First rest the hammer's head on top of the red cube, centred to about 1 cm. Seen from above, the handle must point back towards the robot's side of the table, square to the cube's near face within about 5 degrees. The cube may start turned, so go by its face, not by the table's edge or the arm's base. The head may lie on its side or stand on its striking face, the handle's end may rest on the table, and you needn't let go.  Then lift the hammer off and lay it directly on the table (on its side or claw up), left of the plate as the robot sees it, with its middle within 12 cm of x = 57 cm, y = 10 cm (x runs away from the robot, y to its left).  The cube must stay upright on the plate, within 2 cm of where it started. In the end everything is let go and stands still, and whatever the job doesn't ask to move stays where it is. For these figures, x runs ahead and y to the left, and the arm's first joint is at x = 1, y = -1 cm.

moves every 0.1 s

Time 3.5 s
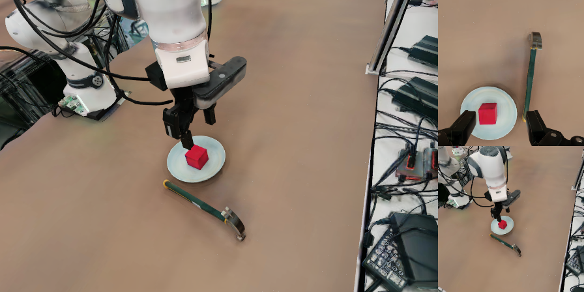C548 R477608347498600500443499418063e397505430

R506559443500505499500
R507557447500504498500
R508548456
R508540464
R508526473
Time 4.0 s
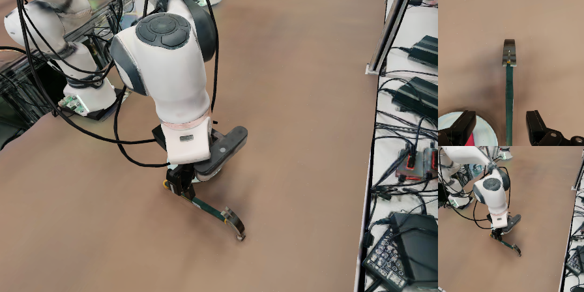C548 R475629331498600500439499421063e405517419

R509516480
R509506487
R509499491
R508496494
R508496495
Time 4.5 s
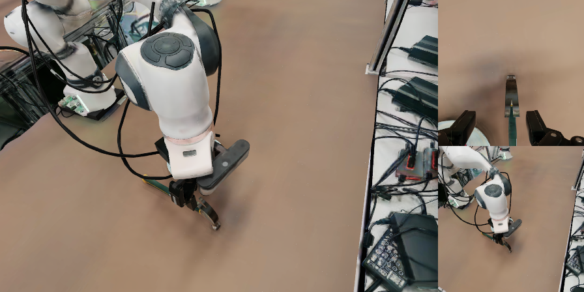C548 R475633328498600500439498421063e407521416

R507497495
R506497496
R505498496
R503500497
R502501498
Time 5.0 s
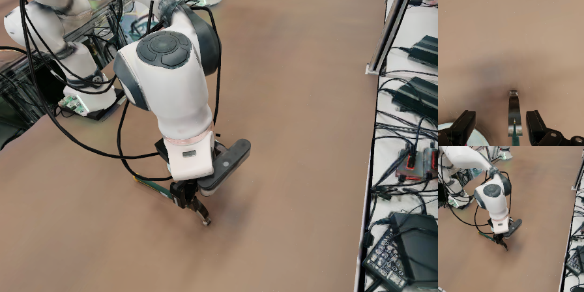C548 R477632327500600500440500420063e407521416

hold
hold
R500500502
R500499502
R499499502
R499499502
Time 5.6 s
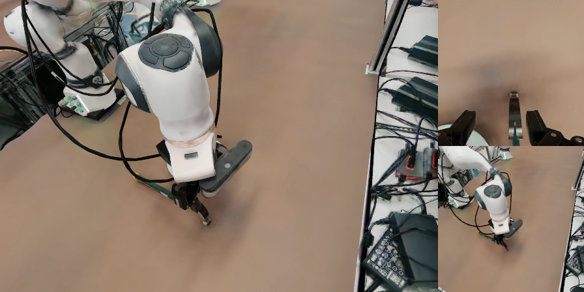C548 R477632326500600500440500420063e407522415

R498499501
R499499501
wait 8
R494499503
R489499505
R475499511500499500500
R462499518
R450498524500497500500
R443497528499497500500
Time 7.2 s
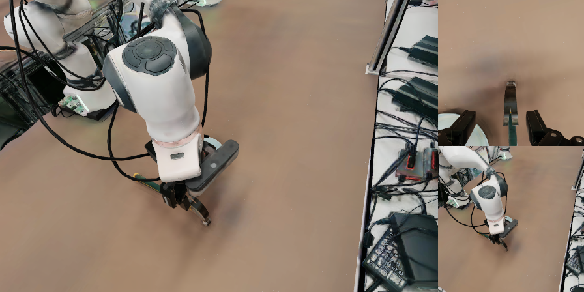C548 R470633329500600502440501420063e404518417

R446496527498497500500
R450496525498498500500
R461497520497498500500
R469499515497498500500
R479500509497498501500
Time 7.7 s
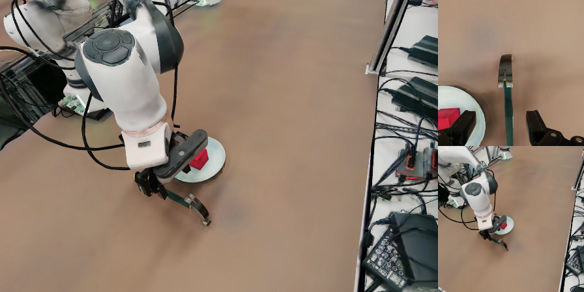C548 R458632336501600503441503419063e396509422

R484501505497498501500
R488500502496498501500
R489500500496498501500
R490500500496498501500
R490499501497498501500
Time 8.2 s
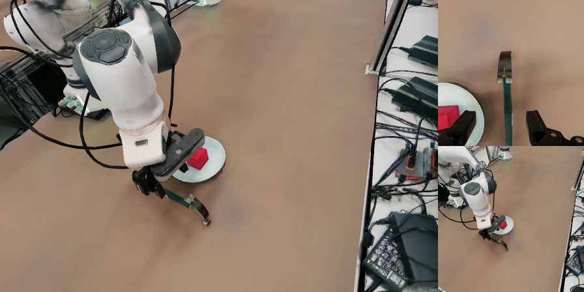C548 R456632337501600502442502419063e395508423

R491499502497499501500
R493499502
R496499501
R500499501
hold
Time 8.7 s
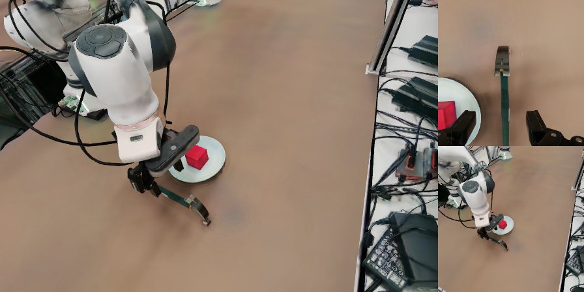C548 R454632338500600500443500418063e394506424

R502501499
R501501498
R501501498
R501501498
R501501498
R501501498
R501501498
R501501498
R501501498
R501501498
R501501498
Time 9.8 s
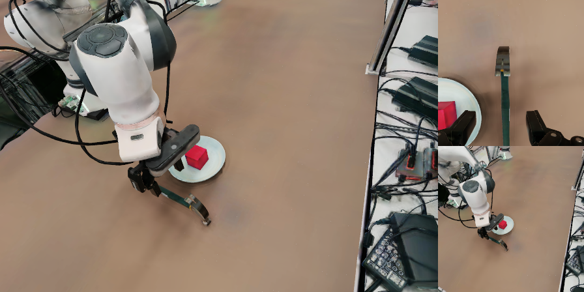C548 R454632338500600500442500418063e394506424

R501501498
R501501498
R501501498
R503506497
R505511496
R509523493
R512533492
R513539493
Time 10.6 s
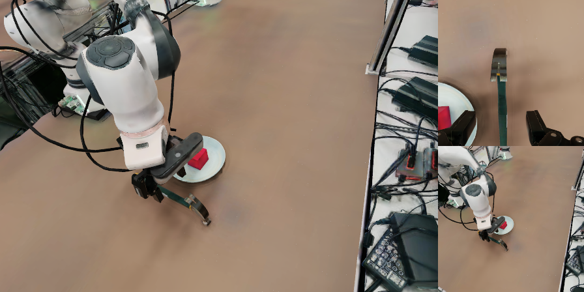C548 R454637336499600499442498418063e397509422

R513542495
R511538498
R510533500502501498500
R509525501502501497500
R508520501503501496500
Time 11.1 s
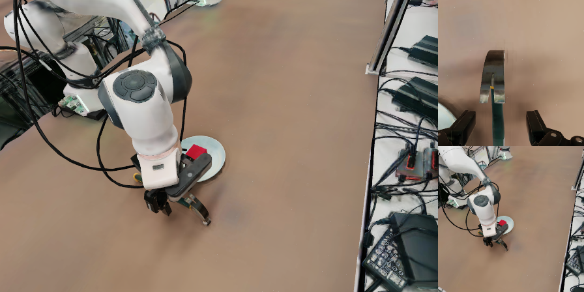C548 R455651335496600498443496418063e403516418

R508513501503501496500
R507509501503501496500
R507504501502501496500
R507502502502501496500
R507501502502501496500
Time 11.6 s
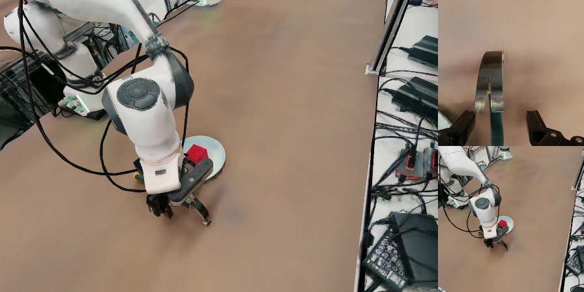C548 R456654334496600498443496418063e404517417

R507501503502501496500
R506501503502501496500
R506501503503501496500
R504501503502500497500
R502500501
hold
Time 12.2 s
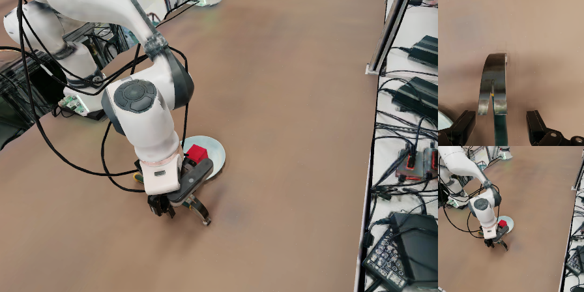C548 R457654335499600500441499419063e403517416

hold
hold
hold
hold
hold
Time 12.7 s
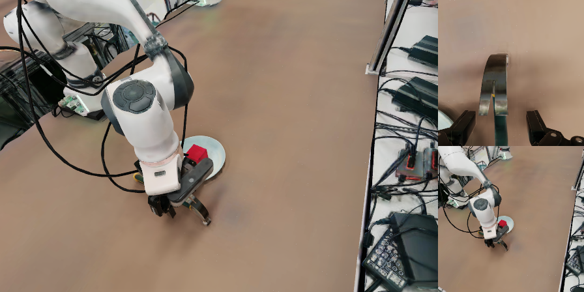C548 R457654335500600500442500418063e403518416

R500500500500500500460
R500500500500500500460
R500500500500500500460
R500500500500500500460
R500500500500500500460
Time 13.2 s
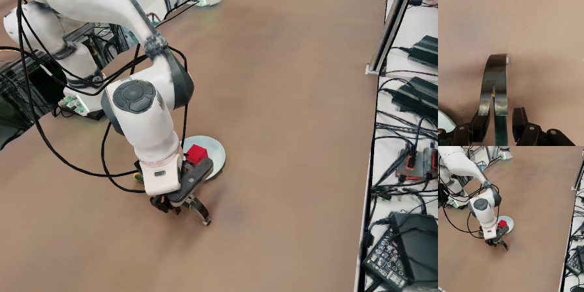C548 R457654335500600500442500418023e403517416

R500500500500500500471
R500500500500500500482
R500500500500500500485
R500500500500500500485
R500500500500500500485
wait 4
R499494501
R499487502
R499470505
R498452508501500501490
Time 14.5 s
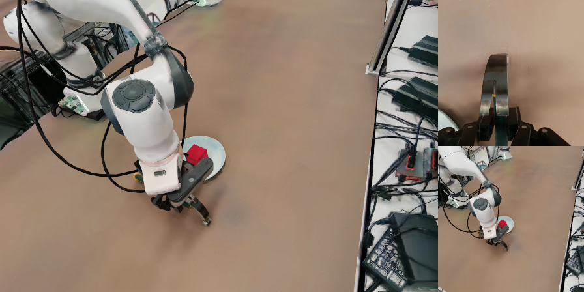C548 R458653335500600500442500418015e402516417

R497430517502499503490
R494414524503498505490
R489419541503498507490
R484431556502499509490
R479457572502499510490
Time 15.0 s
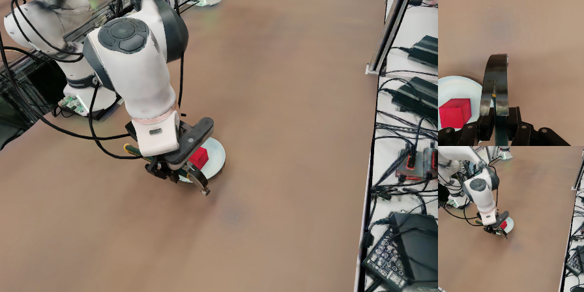C548 R459629346497600506446503416015e395507426

R474478583502499510490
R472492584501500509490
R471497580500500509490
R473501568499500507490
R476504557498501505490
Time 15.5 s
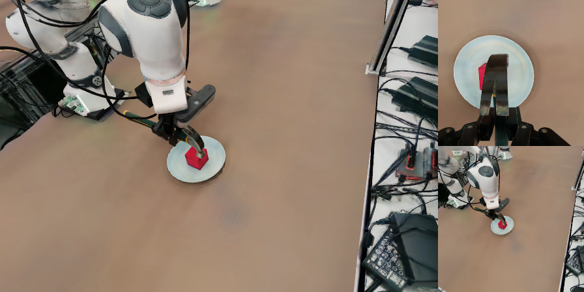C548 R456629374488599511448503415015e389499436

R479509541497501503490
R482512529496501502490
R484509518496502501490
R487506512496502501490
R489499507496502501490
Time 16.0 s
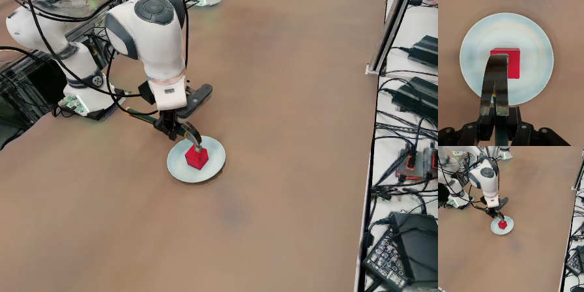C548 R453635383487598512448503415015e388498439

R491494504496502501490
R493492503496501501490
R493491503496501501490
R493491503496501501490
R493491503496501501490
R494492504497501501490
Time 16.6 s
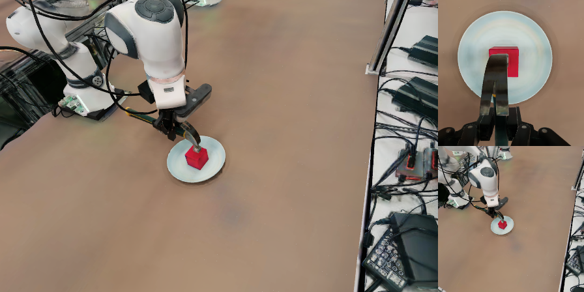C548 R452635383486599510448501415015e387498439

R495493504
R496496502
R497499500
R498501498
R500502497
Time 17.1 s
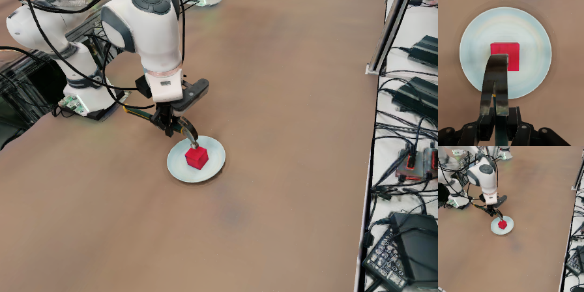C548 R450633385486599508447500415015e384496441

R500502497
R501502497
R501502497
R502502498
R502502498
R502502499
R502502499
R502502499
R502502499
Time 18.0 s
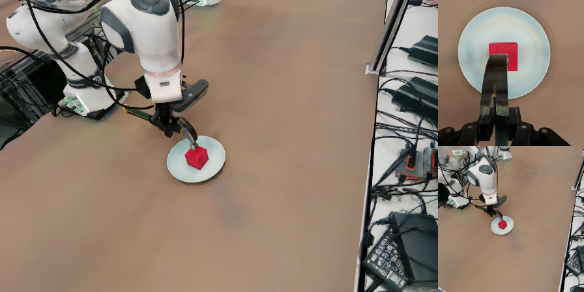C548 R450633384486599508447500415015e384496441

R502502499
R502501498
R502500498
R502499498
R501499499
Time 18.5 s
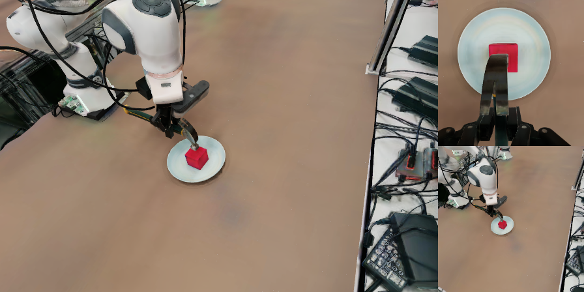C548 R451634384486599508447499415015e385497441

hold
hold
R500502500
R500505499
R501506499
R501508498
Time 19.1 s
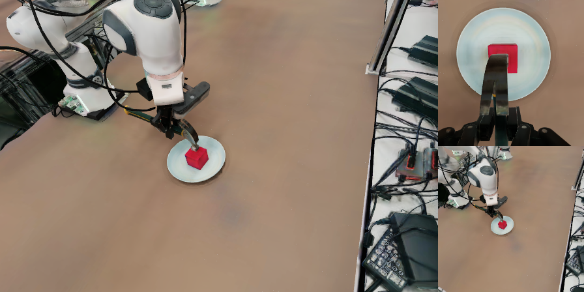C548 R451635384485599508447499415015e386497440

R502509498
R502507498
R502505499
R502503499
R502502500
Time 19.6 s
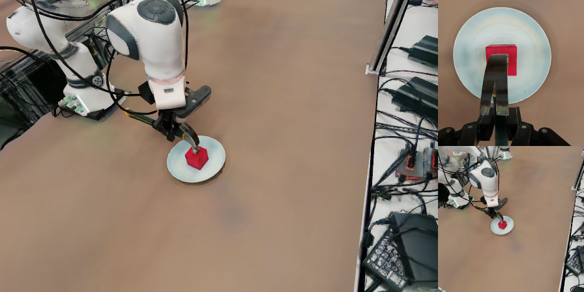C548 R451637383485598508447499415015e387498439

R501502500
R501502500
R501502500
R501502500
R501502500
R501502500
R501503501
R500503501
R500504502
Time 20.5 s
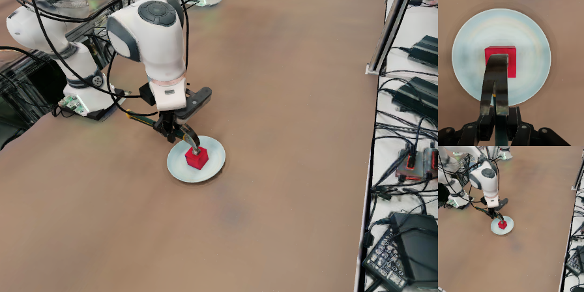C548 R451638383485599508447498415015e388498439

R500503502
R500503502
R500503502
R500503502
R500503502
R500503502
R500503502
R500503502
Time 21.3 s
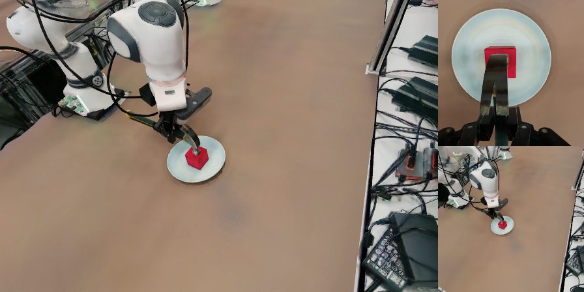C548 R451638383485599508447499415015e388498439

R500503502
R500503503
R499503503
R499503502
R499503502
R499503502
R499502502
R499502502
R499502502
R499495502
R499487502
R512477510500499499490
R526467518
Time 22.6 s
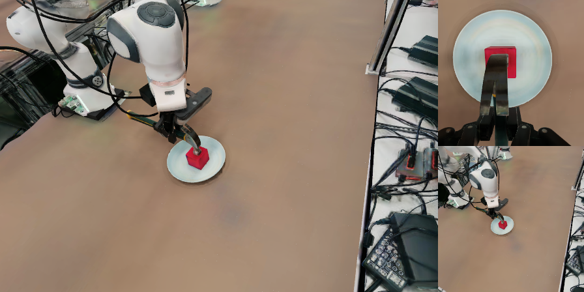C548 R452638383486599508447500415015e389498439

R549470531498499497490
R567474540497500496490
R577481545495502495490
R582489544494503494490
R583497540494503494490
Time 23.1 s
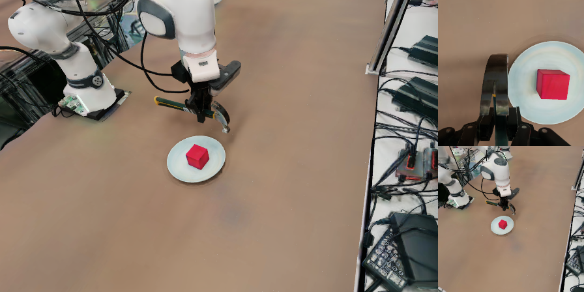C548 R476634400493600504450500414015e393499443

R583503536494503494490
R580508532495503495490
R577510529495503495490
R566513522496503497490
R556515516496503498490
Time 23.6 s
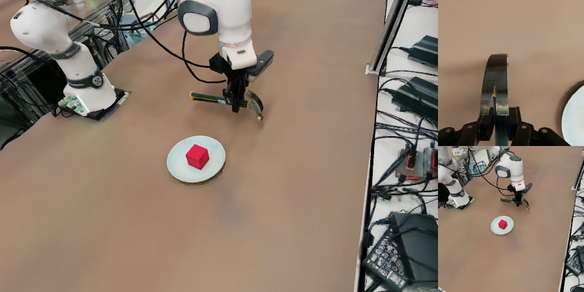C548 R502642414499600501449500414015e407507444

R542515508497503499490
R532515502497503500490
R522511498497503500490
R517507496497503500490
R514502496497502499490
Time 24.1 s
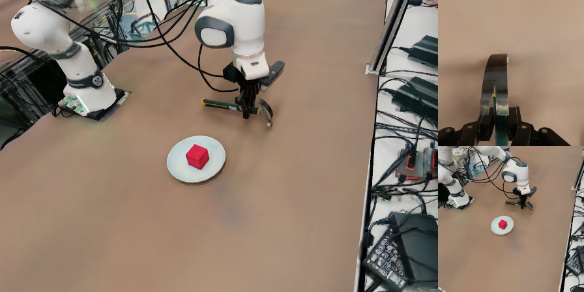C548 R508652417499600500449500414015e416514444

R512499496497502499490
R511496497497502499490
R511495497497502499490
R511496497497502499490
R511498497497502499490
R511499497497502499490
R511500497497502499490
R511500497497502499490
R511500497497502499490
R511500497497502499490
R511500497497502499490
R511500497497502499490
R511500497497502499490
R511500497497502499490
R511500497497502499490
R511500497497502499531
